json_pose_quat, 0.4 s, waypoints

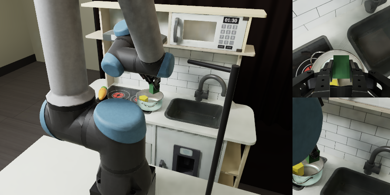R 428 62 102, 42 -24 -88, -49 -87 0, 25. Camera -379 -203 520, 82 30 -49, 35 -94 1
{"arm": {"position": [0.428, 0.062, 0.102], "rotation": [0.064, 0.938, -0.244, 0.238], "gripper": 0.025}}

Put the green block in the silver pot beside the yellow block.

{"arm": {"position": [0.434, 0.066, 0.103], "rotation": [0.064, 0.936, -0.244, 0.244], "gripper": 0.000}}
